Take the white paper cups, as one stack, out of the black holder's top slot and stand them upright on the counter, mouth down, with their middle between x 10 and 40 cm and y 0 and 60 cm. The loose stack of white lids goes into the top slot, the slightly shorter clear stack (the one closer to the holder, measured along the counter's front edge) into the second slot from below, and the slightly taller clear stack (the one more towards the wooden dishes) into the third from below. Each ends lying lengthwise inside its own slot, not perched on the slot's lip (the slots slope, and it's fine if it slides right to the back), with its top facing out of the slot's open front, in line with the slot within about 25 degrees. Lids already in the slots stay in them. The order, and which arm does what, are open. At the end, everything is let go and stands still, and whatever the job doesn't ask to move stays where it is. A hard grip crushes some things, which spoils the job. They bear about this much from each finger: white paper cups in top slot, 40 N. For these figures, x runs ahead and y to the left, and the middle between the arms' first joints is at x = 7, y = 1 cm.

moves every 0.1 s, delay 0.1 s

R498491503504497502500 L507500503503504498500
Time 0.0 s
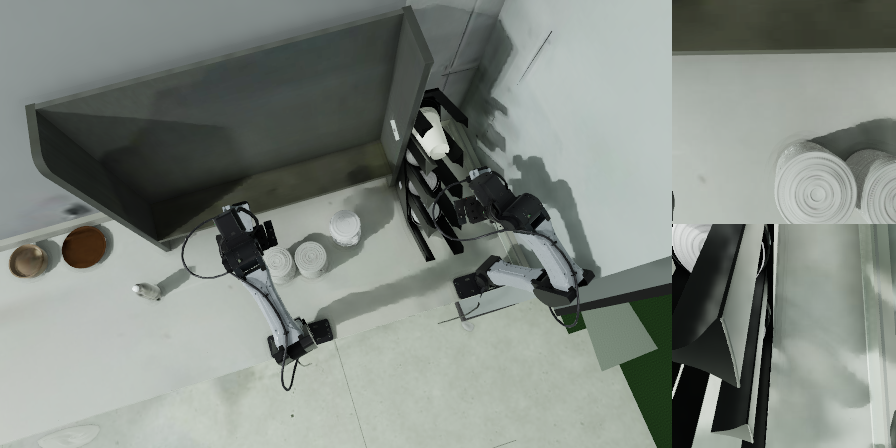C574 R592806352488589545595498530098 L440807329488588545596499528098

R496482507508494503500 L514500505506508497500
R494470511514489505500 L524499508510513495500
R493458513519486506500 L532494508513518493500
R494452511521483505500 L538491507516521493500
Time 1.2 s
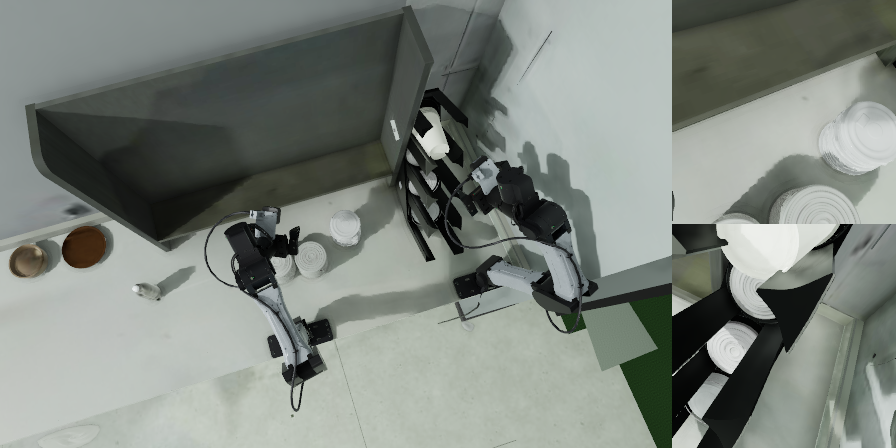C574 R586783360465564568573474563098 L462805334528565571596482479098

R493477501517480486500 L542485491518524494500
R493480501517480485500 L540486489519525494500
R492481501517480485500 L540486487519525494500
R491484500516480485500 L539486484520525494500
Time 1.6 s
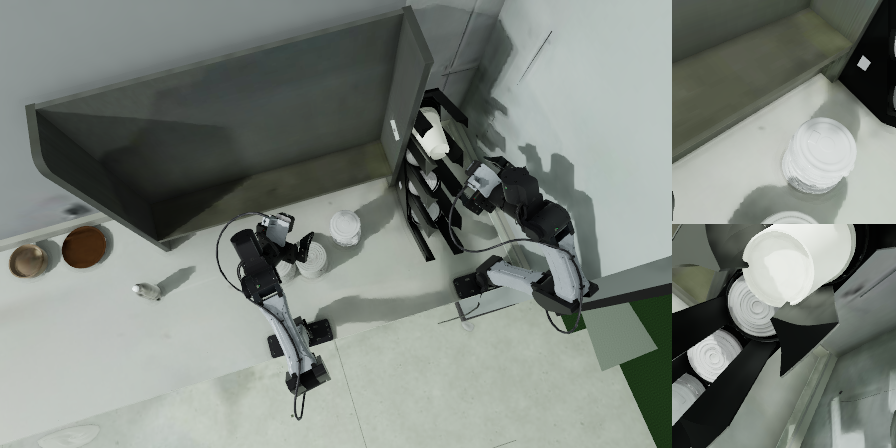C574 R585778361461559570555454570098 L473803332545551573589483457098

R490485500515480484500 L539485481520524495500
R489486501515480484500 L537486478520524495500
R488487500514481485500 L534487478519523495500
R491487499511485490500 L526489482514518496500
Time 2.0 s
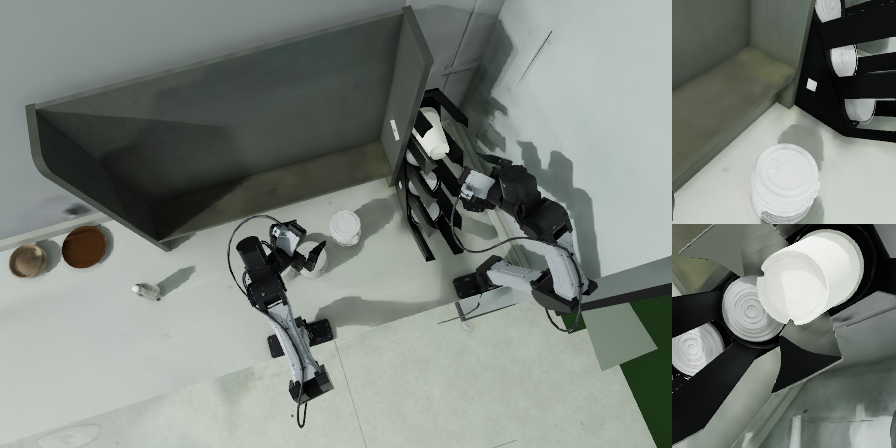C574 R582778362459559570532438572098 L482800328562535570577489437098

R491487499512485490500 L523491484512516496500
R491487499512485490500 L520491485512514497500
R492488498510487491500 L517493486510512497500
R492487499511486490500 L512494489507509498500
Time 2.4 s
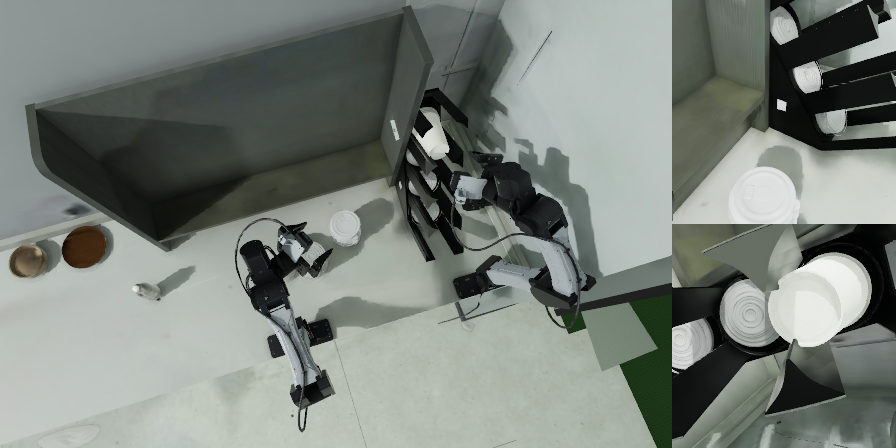C574 R580778363458560568513429570098 L488799325571526565568495427098

R490486500513484489500 L508495492505507498500
R492487499511487492500 L506496494504505499500
R492485499512487492500 L505497495503504499500
R492484499513486491500 L505498496502503499500
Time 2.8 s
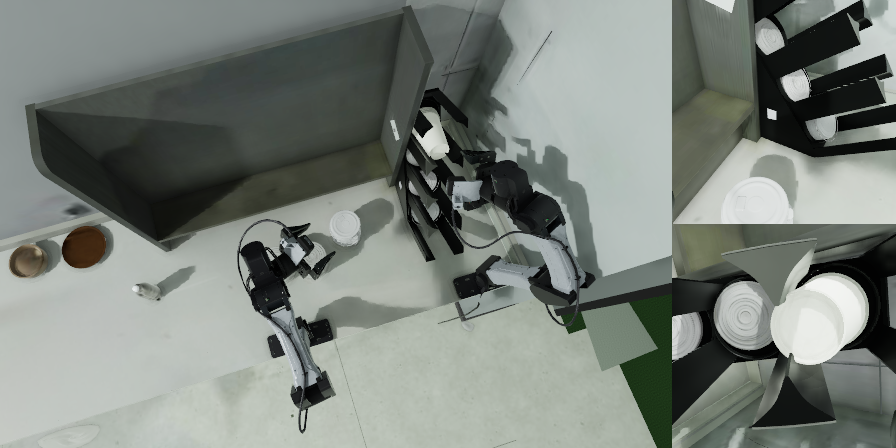C574 R578778363456560567495424564098 L489798324574523563565497424098

R492485499511487492500 L504498496502503499500
R493484499511488493500 L504498496502503499500
R493484499512488493500 L504498496502503499500
R494485498509490496500 L504498496502503499500
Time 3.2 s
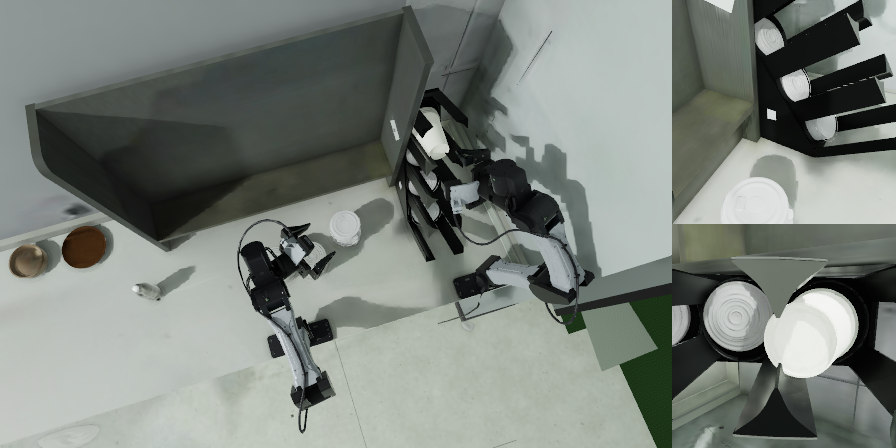C574 R576777364455559567480420556098 L489798324574523563565497424098

R496486498507493499500 L504498496502503499500
R496487498505496501500 L504498496502503499500
R497487498504497502500 L504498497502503499500
R498488498503498503500 L503498497
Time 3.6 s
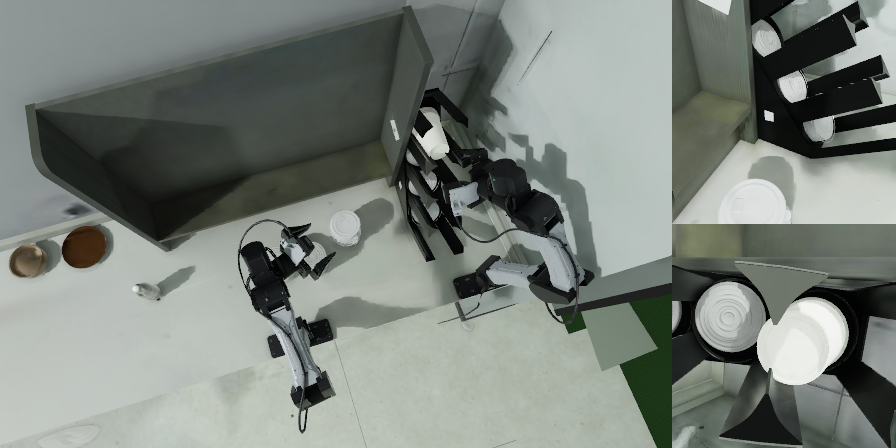C574 R575776364454558567473419551098 L490797323575522562564497423098

R498488498503498503500 L502499498
R498488498503499503500 L501499499
R498488498502499503500
R498488498502499503500
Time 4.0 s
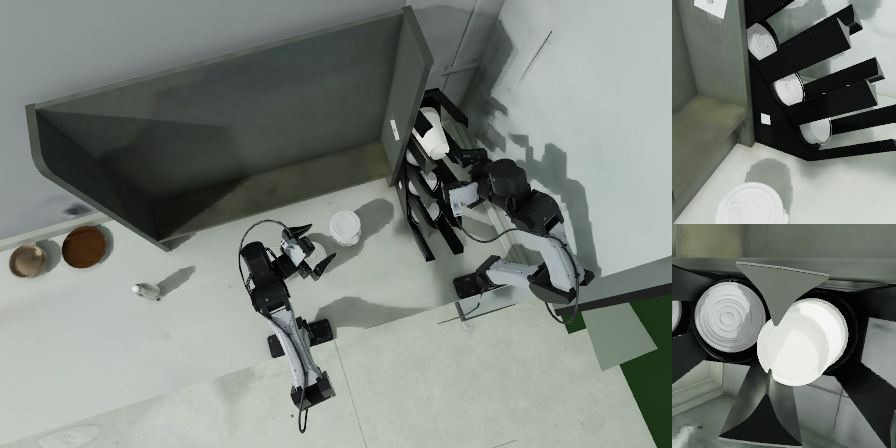C574 R575776364454558567472418551098 L490797323576521561563497422098

R499488498502499503500
R499489497502499503500
R499489497502499503500
R500489497502499503500
R500489497502499503500
R499489497502499503500
R499489497502499503500
R500489497502499503500
R500489497502499503500
R499489497502499503500
R499489497502499503500
R499489497502499503500
R500489497502499503500
R500489497502499503500
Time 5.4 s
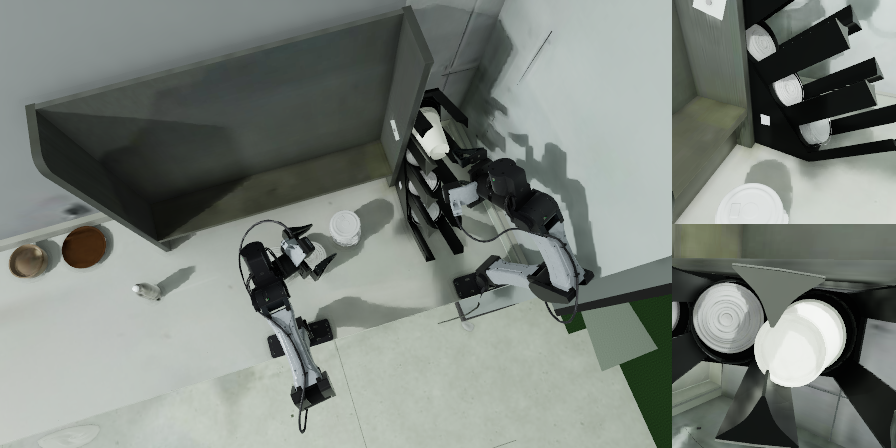C574 R575776364453557567473418551098 L490797323576521561563498422098

R499492497502499503500
R499493497501499503500
R499493497
R496499503502500503500 L491507505499496503500
R493505508503502503500 L481515510497492506500
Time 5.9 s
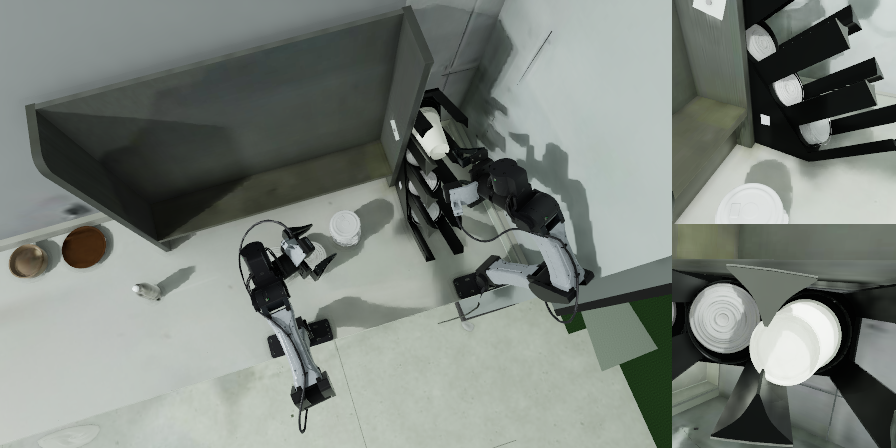C574 R574775364453556568474417550098 L490797322576521561563497422098

R492513510502503502500 L471521514497490511500
R493517510501504501500 L464525517497488514500
R496514510501505501500 L464521517500489515500
R498512509501506502500 L463519513500490517500
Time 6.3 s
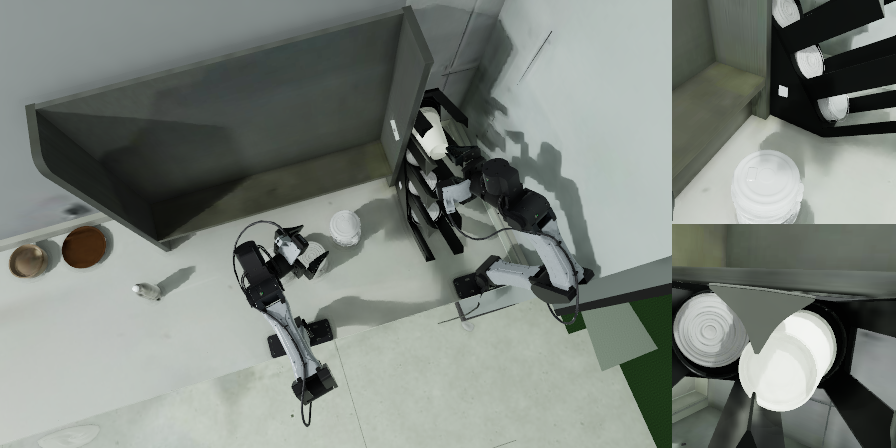C574 R571778368452553570475415547098 L483805326570530565570494428098

R498512510501506502500 L463520508498491517500
R498512509501506502500 L463520507498492517500
R497512510501506502500 L461521504498493518500
R497512510502507502500 L461522500496494518500
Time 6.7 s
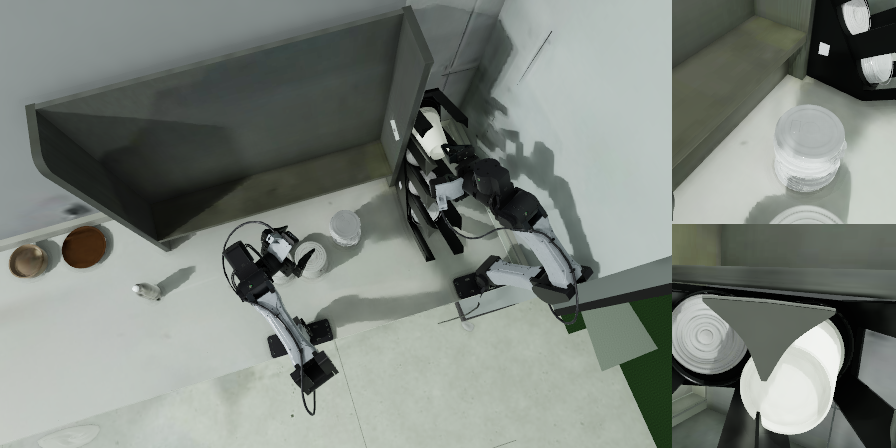C574 R568782371454551572477414546098 L472814327559542569577497436098

R498511510502507503500 L462521499495495518500
R500510510502507502500 L462522495494497518500
R501508510502506502500 L462523491493498517500
R501506509503506503500 L463522489493500516500
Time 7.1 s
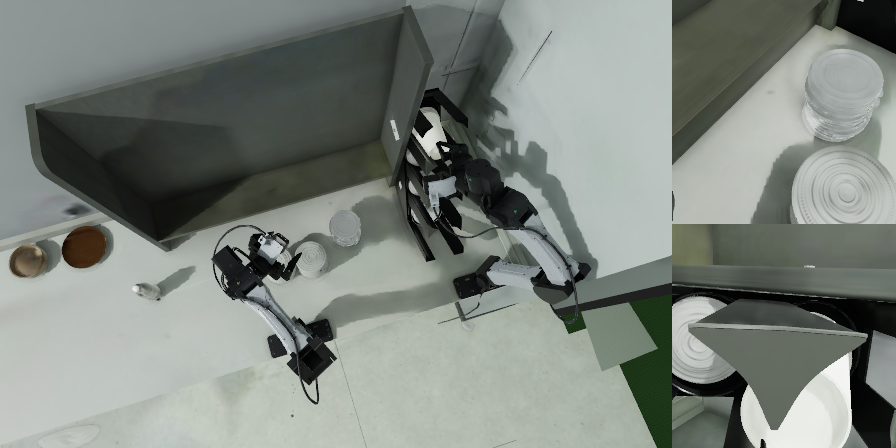C574 R566786375456549576480413545098 L462823326550554567580499440098

R501505509503506503500 L465522485492502515500
R501504509504506502500 L466522481492504514500
R502502508504506502500 L467521480492505514500
R502502508504506502500 L470520477492507512500
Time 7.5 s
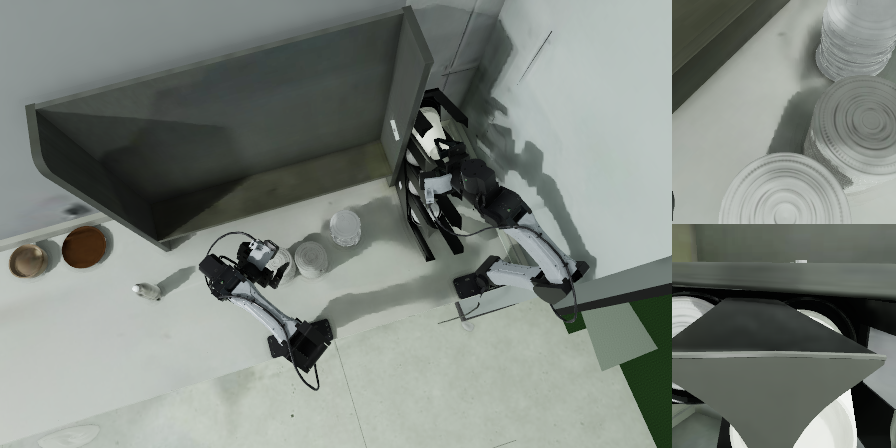C574 R565787378458545579483411542098 L453831320545565560581499441098

R502502508504506502500 L475517476492507510500
R502502508503505502500 L478515477494508509500
R503502507503504502500 L481512481495507509500
R503502505502504501500 L485507487497506508500
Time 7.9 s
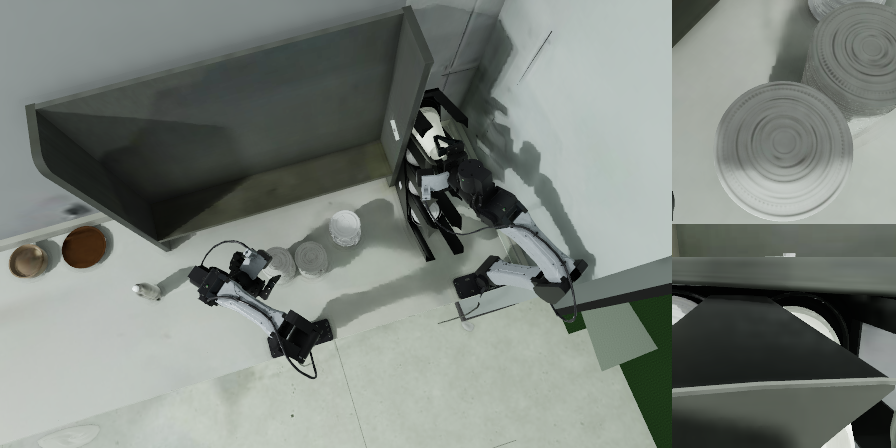C574 R564787381460540582486409538098 L447837312546572552578496437098

R503503504501504501500 L488508492498504506500
R504501505502504501500 L490509496499503505500
R503502506502504501500 L492511497499502503500
R503503505502504501500 L494512497
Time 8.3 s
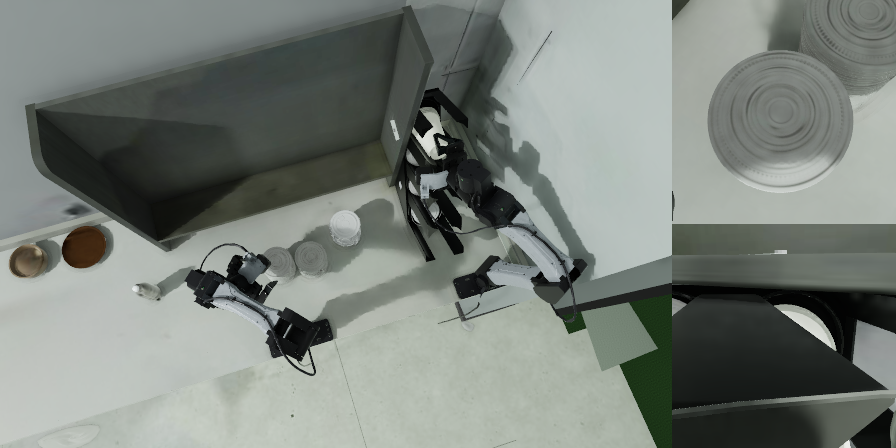C574 R564787382461538584488408536098 L445840310545575549575498434098

R503504505502504501500 L496513496
R503504505502503500500 L497513496
R503503505501503500500 L497513495
R503502504501503500500 L497512496
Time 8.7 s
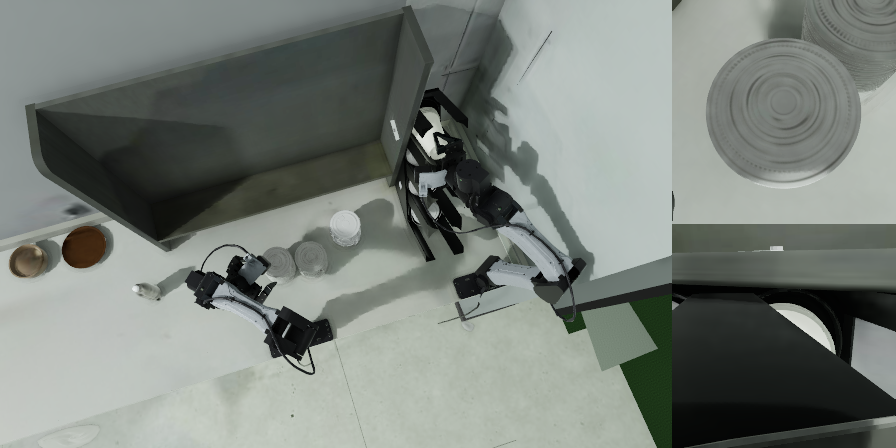C574 R564788383462536585489407535098 L445842310545575549574499433098

R502502503 L497509496
R502502503 L497506497
R502503503 L497505497
R502503503 L497505498
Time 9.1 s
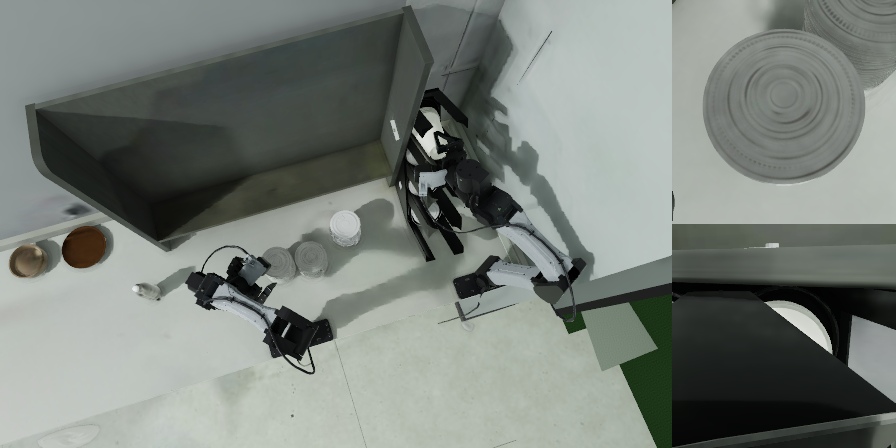C574 R564787384463536586490407534098 L444844309544575549574500433098

R502503503 L497505498
R502503503 L497505498
R501503502 L497505497
R501503502 L497505497
R502504502 L498504498
R501504502 L498503498
R501503502 L498503498
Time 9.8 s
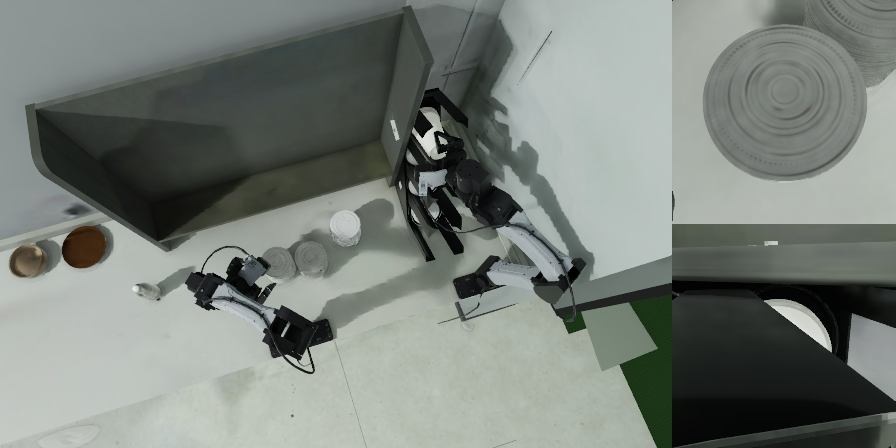C574 R564787384463535586490407534098 L444844309544576548574500433098

R501503502 L498503498
R501503502 L498503498
R501503502 L498503498
R501503502 L499502499
R501503502
R501503502
R501502501
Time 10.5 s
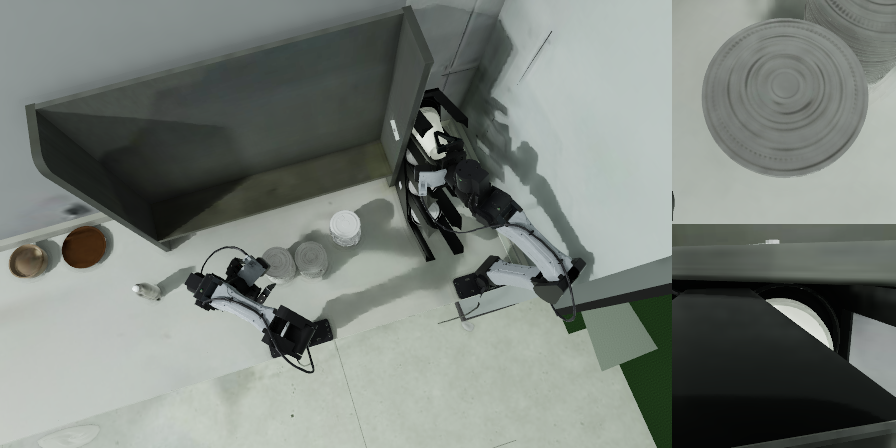C574 R564788384464535586490407534098 L443845309544576548574499433098

hold
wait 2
R500500500500500500495 L503511504501500498500
R500500500500500501495 L507521508503500497500
R500500500500500501490 L512527511504500494500
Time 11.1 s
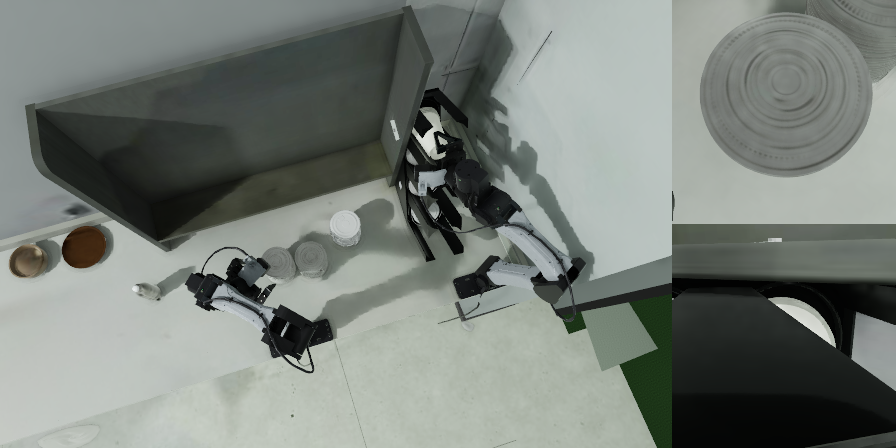C574 R564788384464535586490407534095 L443848309544576548574500433098

R500499500500500500490 L516525513506499492500
R500498500500500500490 L517517515506499491500
R500497501500500501490 L517509516507499490500
R500497501500500501490 L516502517507499491500
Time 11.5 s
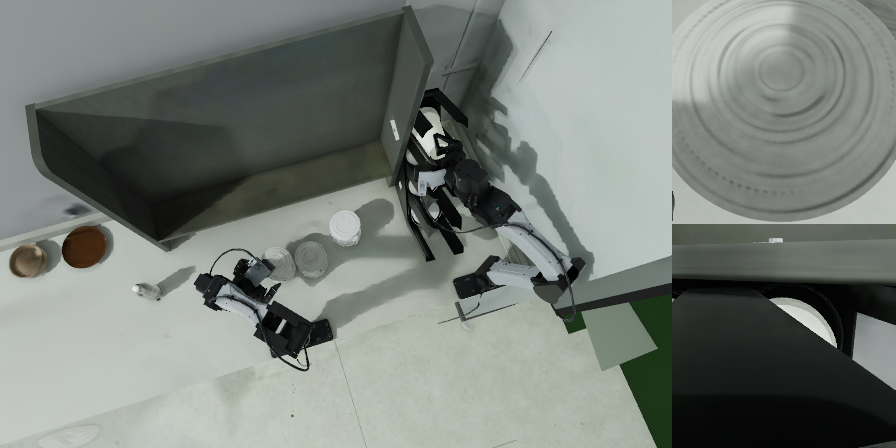C574 R564788384464536586490407534081 L447857312547572551574500433098

R499496500500500501490 L516499518507499491500
R499496500500500501490 L516496517507499491500
R499496500500499500490 L515495515506498491500
R499497501500499500490 L513495513505498492500
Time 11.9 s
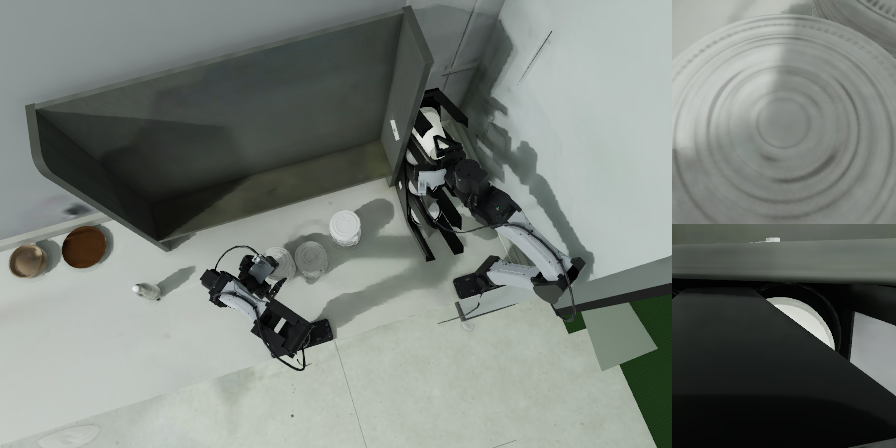C574 R564788384464535587490406534066 L450859316551566555574500433098

R498497501500499500490 L510494510504499494500
R498498501500499500490 L509494509503499494500
R498498501499499500495 L509494509504499495500
R498498501499499500495 L510495510504499495500
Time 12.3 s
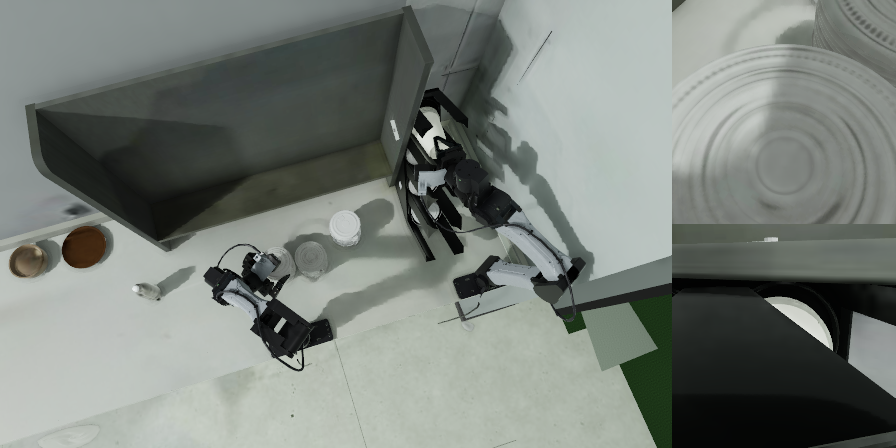C574 R564788384464535587490406533060 L452859318553562558574499433098

R498498501500499500495 L510494510504499494500
R498498501500499500505 L508493508503499495500
R498498501 L506493506503500496500
R498498501 L505494504502500497500
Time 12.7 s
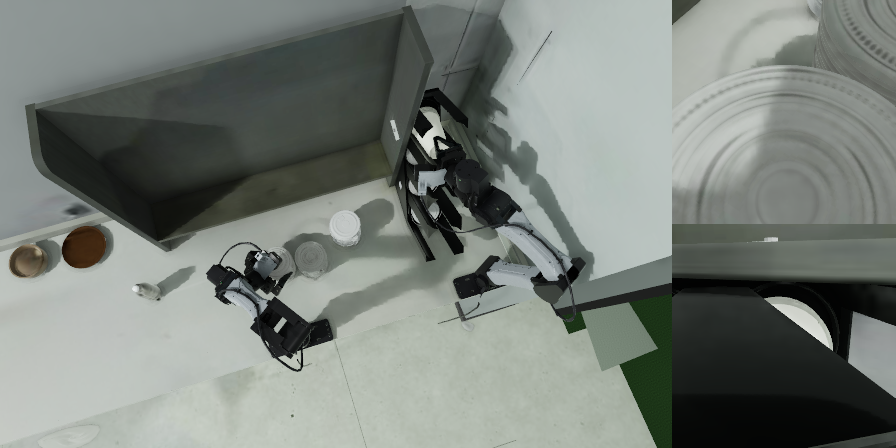C574 R564788384464535587490406533060 L454859320554560559575498434098

R498498501 L504495504502500498500
R498498501 L504495503
R498498501 L504495503
R498498501 L504495503
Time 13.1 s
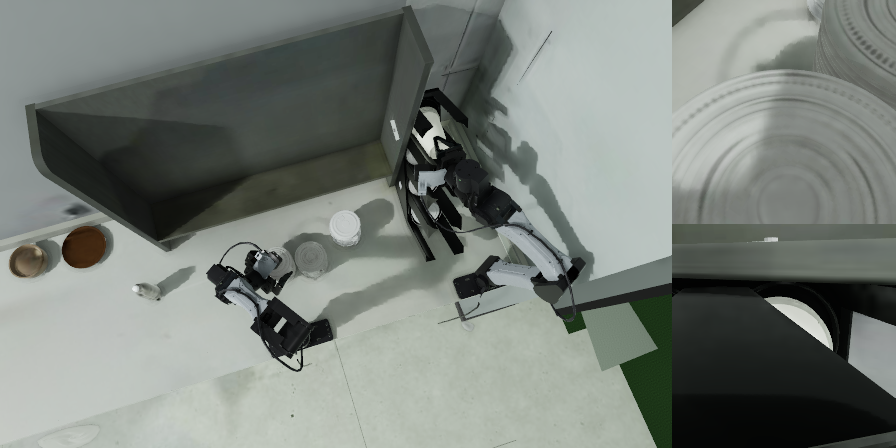C574 R564788384464535587490406533060 L454859320554559559575498434098

R498498501 L504495503
R499498500 L504495503
R500498500 L504494503
R500498500 L503495503
R500498500 L501496502
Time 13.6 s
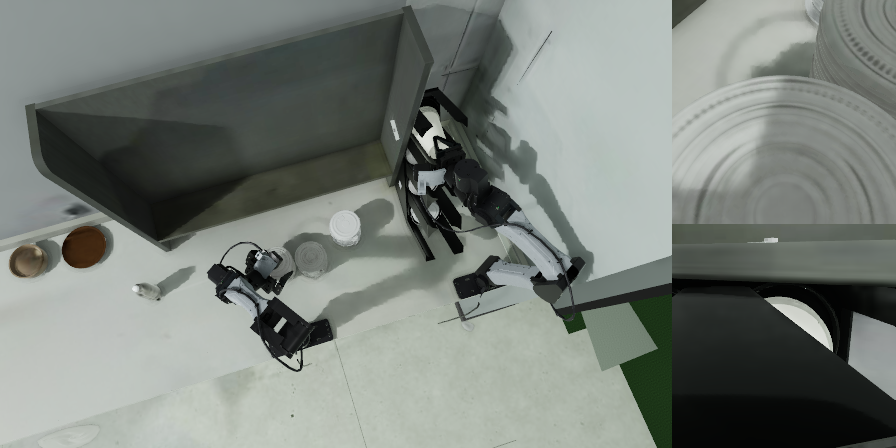C574 R564788385465535587490406533060 L455859321555559559575497434098

R500498500 L501496502
R500498500 L501496501
R500498500 L501496501
R500498499 L501497501
R500498499 L500497501
R500498499 L501497501
R500498499 L501497501
R500498499 L501497501
R500498499 L501497501
R500498499 L501497501
R500498499 L500497501
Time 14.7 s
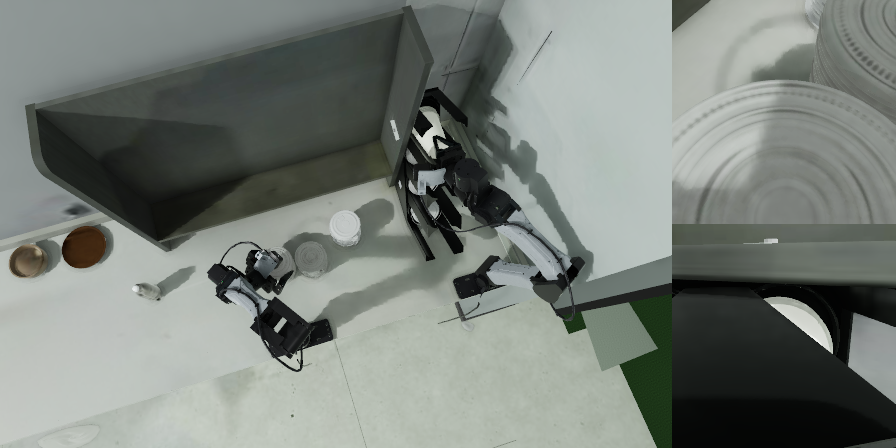C574 R564788385464535587489406534060 L455858321555558560575497434098

R500498499 L500498501
hold
hold
R500493500499501500500 L500499500500500500495
R500487501498501500500 L500499500500500500495
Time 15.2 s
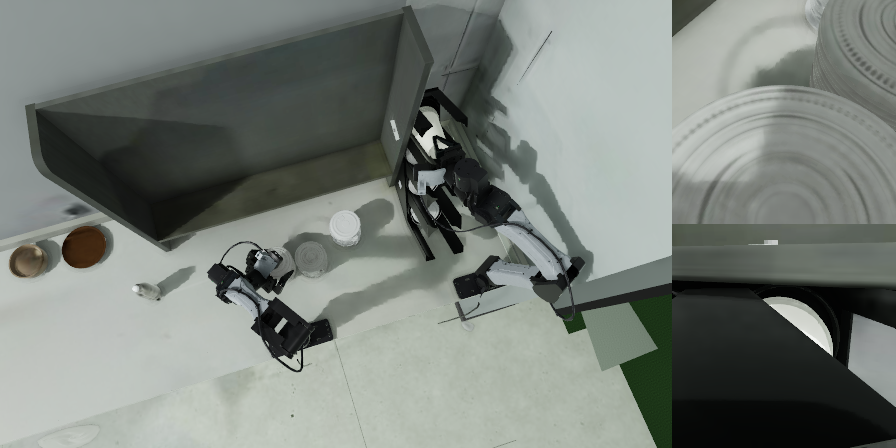C574 R564788385464536586489407534060 L455858321555558560575497434097

R500482496496502500500 L500499500500500500490
R501479491495503501500 L499499501501500500490
R504475486495502502500 L499499501501500500490
R506472483496502503500 L500499500501500500490
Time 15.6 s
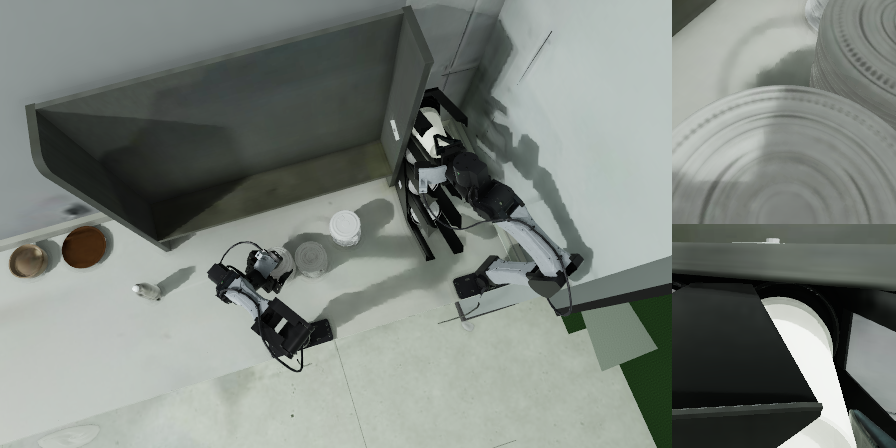C574 R564784383466544583485410541060 L455858321555558560575497434091

R509471481496500505500 L500499500500500500495
R511470479496498506500 L500499500500500500495
R512470476497496507500 L499499501501500500495
R511472474497494507500 L499499501501500501505
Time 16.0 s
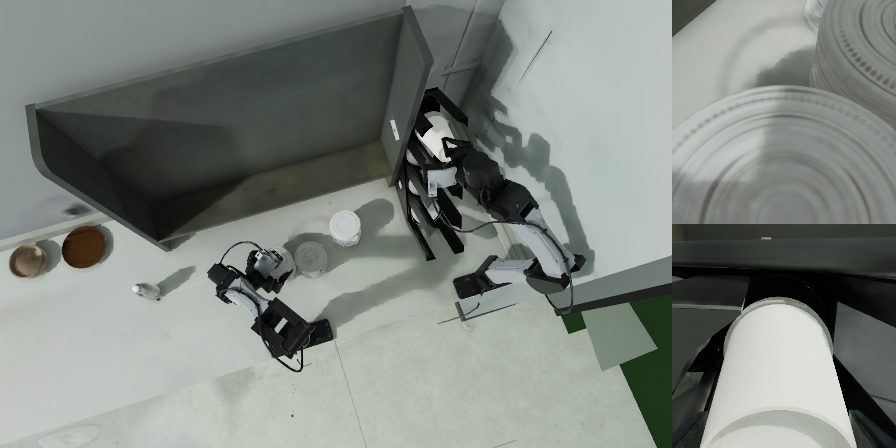C574 R568775376464549580484413546060 L455858321555558560575497434091

R513474472497492508500 L495489500
R515472470498491508500 L490479499
R517471466499490509500 L485467505502502506500
R518469463501490509500 L480461512506504513500
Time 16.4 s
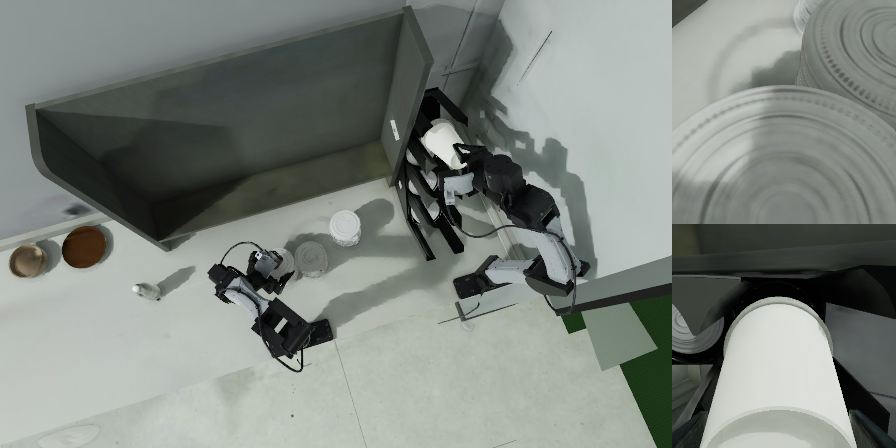C574 R573767367456550574485414549060 L456855320558557558574493433091

R518468460503489509500 L485462516506507519500
R518468458504489508500 L492465517506509523500
R520473468503495511500 L499465518505510525500
R523477479501502514500 L502464518505508525500
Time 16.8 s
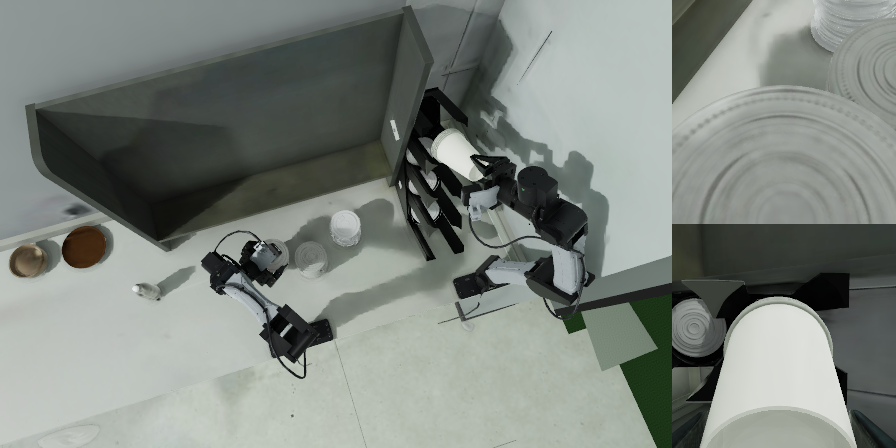C574 R580757355445545570488412547060 L453844325552564557568510427091

R523487493497508515500 L506462518505507524500
R520493500494512517500 L508461519506506523500
R511496500495507514500 L503471514504503517500
R508499504494507514500 L504471512505501516500
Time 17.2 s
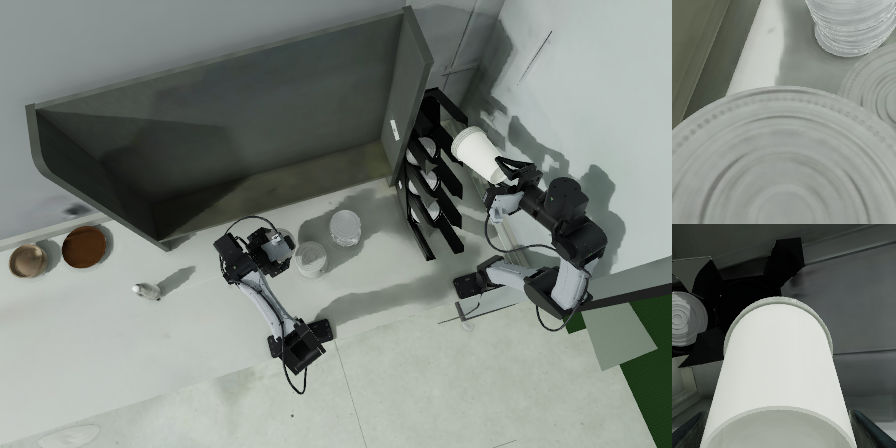C574 R590751352447536577506411545060 L459834330543571555554529421091

R509502507493509514500 L508468513506502517500
R508502506494508513500 L509467512507502516500
R509501505494508513500 L511463512509502515500
R511501506494509514500 L513463512510502515500
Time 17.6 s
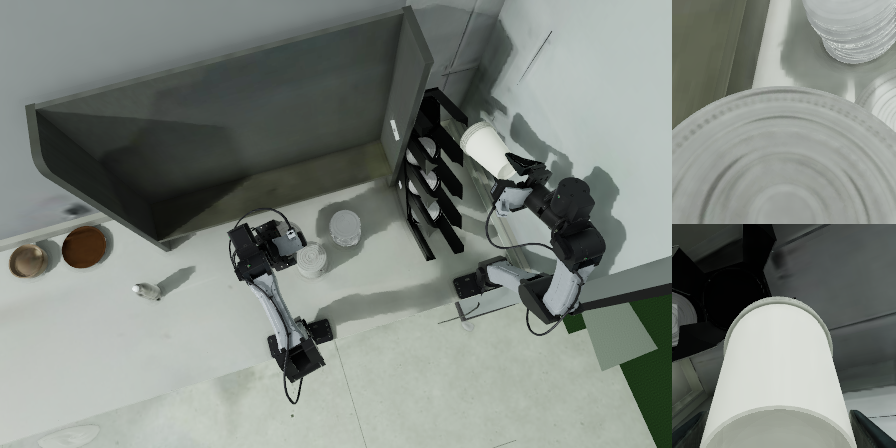C574 R594750354452533581522415547060 L464827333537574556544540419091

R510501507494509514500 L515462513511502515500
R509501507494509515500 L516460512512501513500
R509502507494509515500 L518460511513500512500
R510502507494509515500 L519459512513500512500
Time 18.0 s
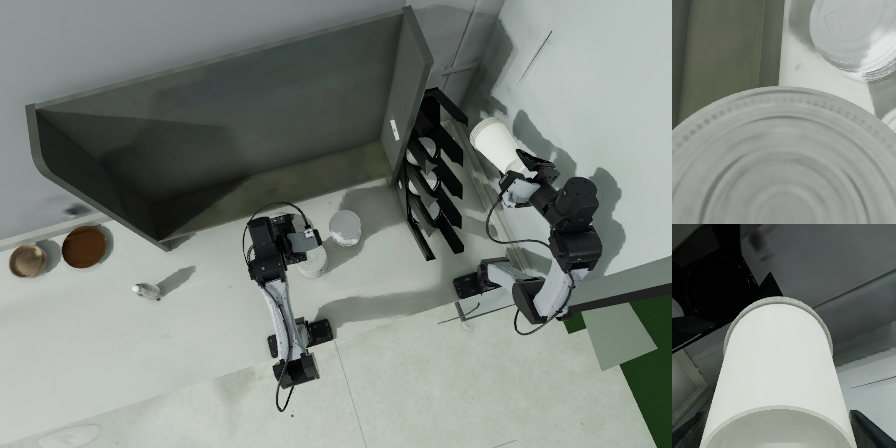C574 R599749357458531585537420547060 L473818336533573561531552421091

R506503505495506512500 L509468509510498509500
R504504505495506512500 L509467510511497507500
R505505506494507513500 L514466510513498507500
R509506507494509515500 L522459511515500507500
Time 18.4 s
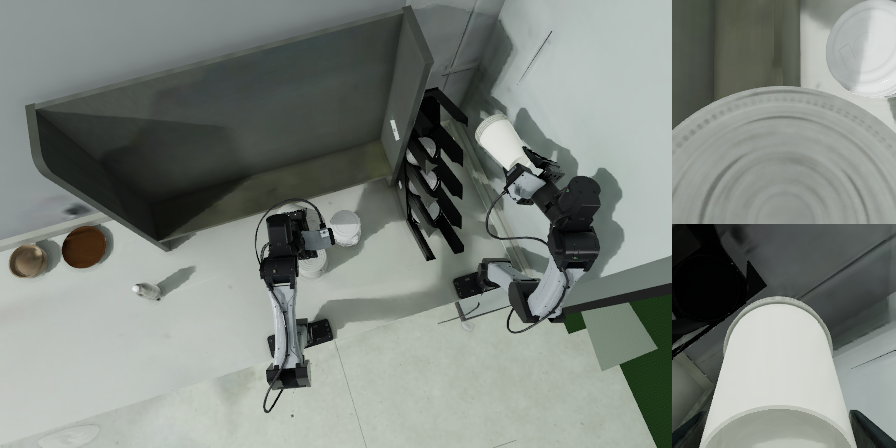C574 R601749358461529587549427547060 L482811338531570565522561424091

R508505506495508512500 L511465508512498505500
R505506506495506512500 L511465509512497503500
R505507506494507514500 L516463510514497503500
R506508507494508516500 L524458511516499502500
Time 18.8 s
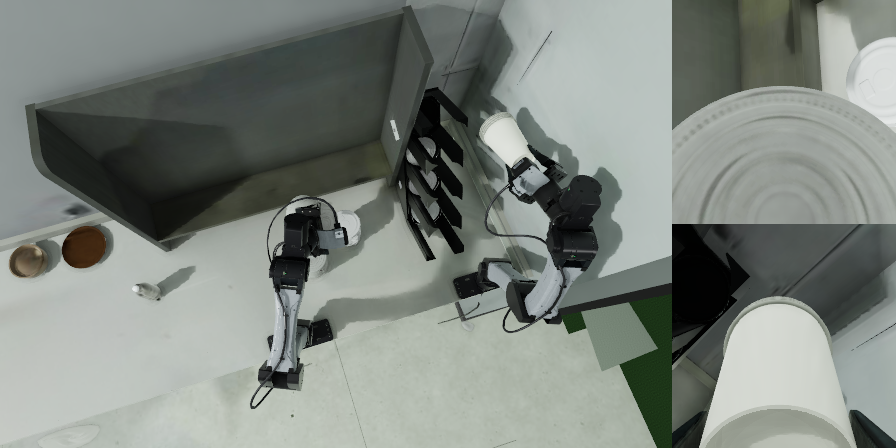C574 R603749360465529589560434545060 L490805339532564570516569429091

R505508505495507513500 L512466509512496502500
R504508505495507513500 L512468510511495501500
R504509506494507514500 L517467512512496500500
R505511507493509516500 L525463513513498499500
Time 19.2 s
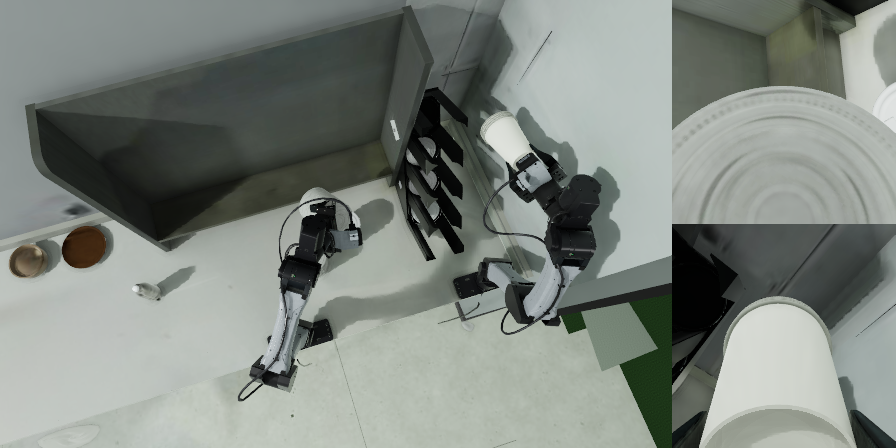C574 R604750361467528590570444544060 L500797340536557574512576436091

R505510506494507513500 L514470511510496499500
R506510506494509513500 L515471511510495498500
R505510506495508514500 L520468511511496497500
R507511507494510515500 L527464511512497496500
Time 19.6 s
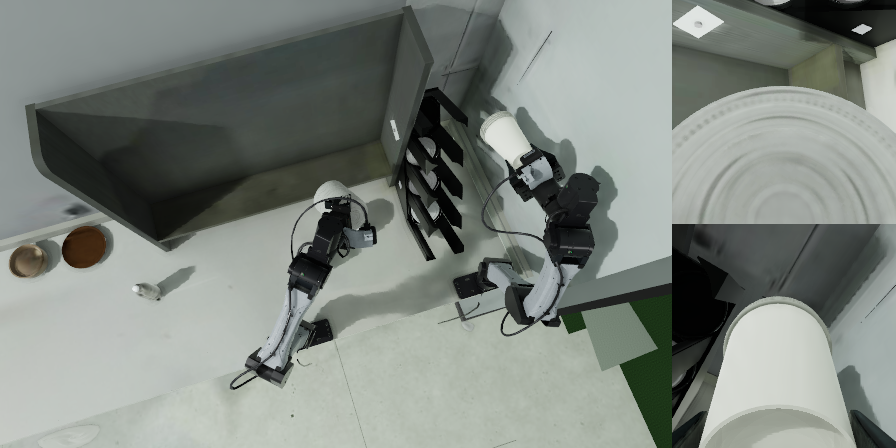C574 R605752363468529590579455542060 L510792342540550577511581442091

R505510505494508512500 L515470510509495497500
R506510506494508513500 L515471510509494496500
R505511507494509514500 L521469510510495495500
R505513508494509516500 L529466509511497493500
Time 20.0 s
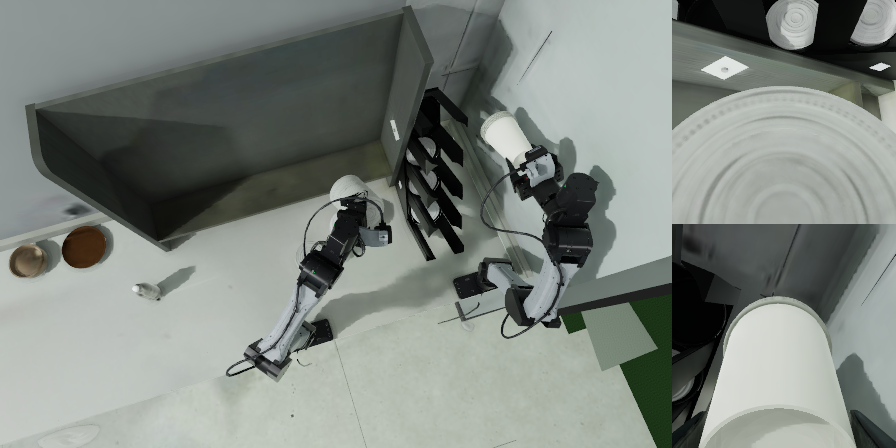C574 R606754364470529591586467539060 L520787343544543579512584447091

R505510506495508512500 L517472509509495495500
R506510505495508512500 L516473508508494495500
R505511506495509513500 L522470507509495494500
R506513507494510515500 L530467506510496492500
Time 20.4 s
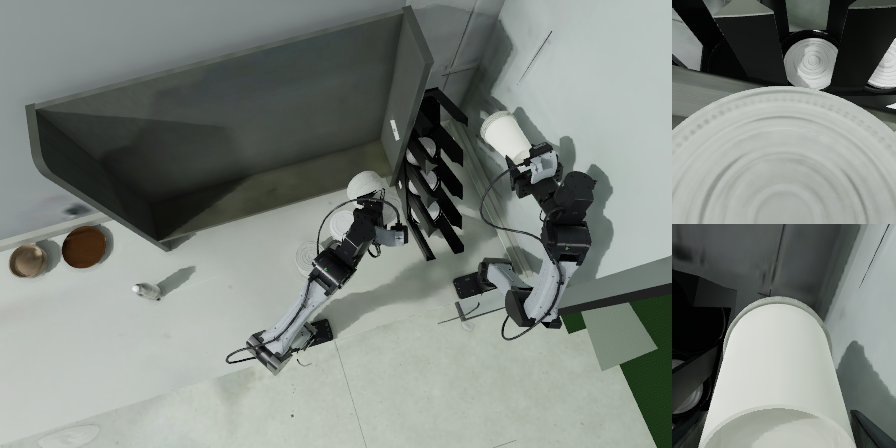C574 R607755365472529591591479535060 L531783343549536579514587452091

R505511506495508512500 L518474507507495494500
R505509505495508511500 L518476506506494493500
R505508505496507511500 L523472505507494491500
R505509505496507511500 L531469503508496490500
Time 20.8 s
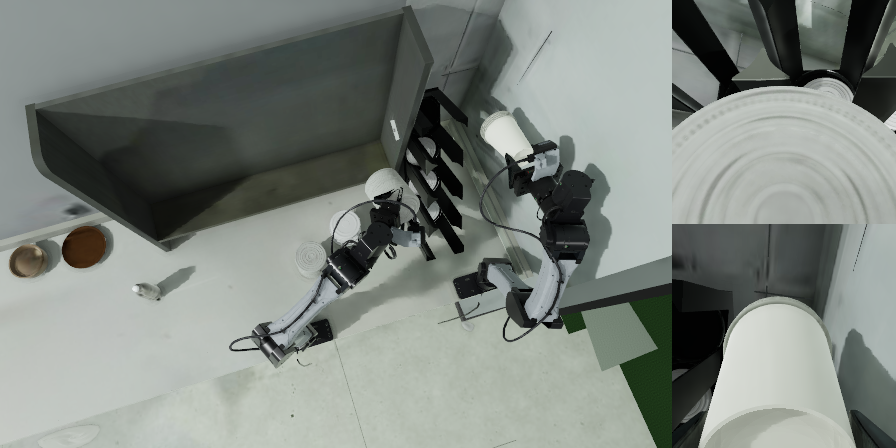C574 R608757367474530592595491530060 L542779342553529580517588456091

R504509505496506508500 L518475505506495493500
R503508503497504505500 L518477505506494493500
R504506503498504503500 L523474503506494491500
R503506503499503502500 L532472500507495489500
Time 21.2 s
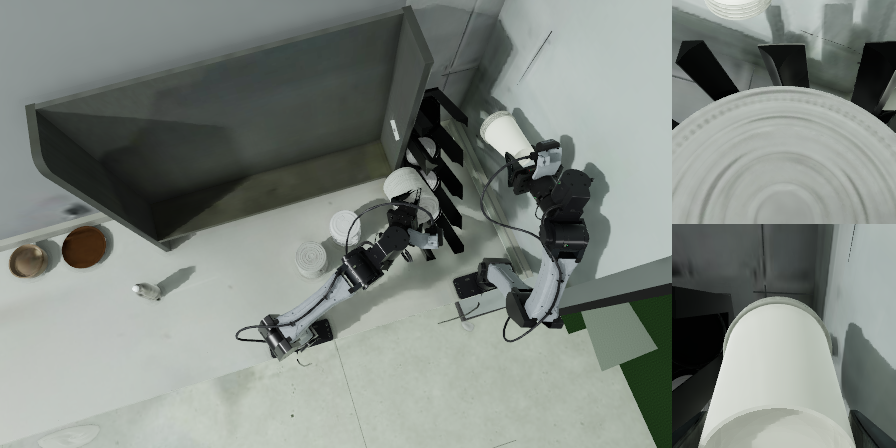C574 R608758367475531592596498527060 L553776341556522580522589460091

R503506503499503502500 L520479502505495491500
R503506503499503502500 L519481502504494492500
R503506502499503501500 L522479500504494490500
R503506502 L531477497505495488500
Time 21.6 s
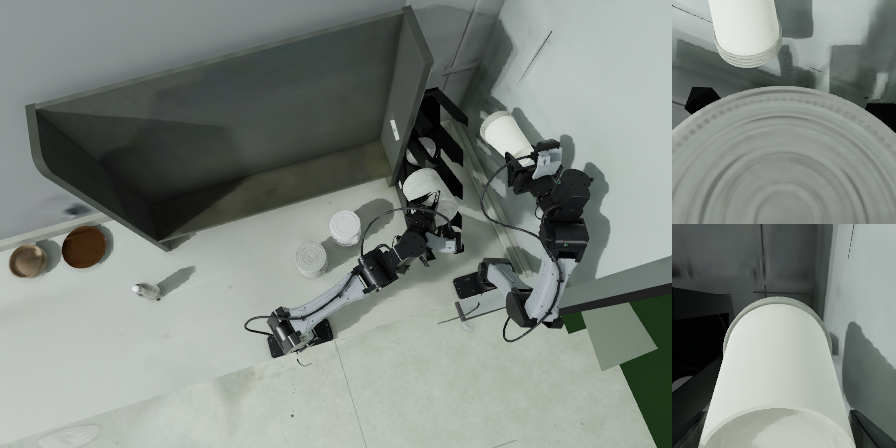C574 R608758367475531592596499527060 L564773339559515579527589462091

R503506502 L520482500504495491500
R502506502 L520486501503494491500
R502506502 L522485501503494490500
R502506502 L523485500503495490500
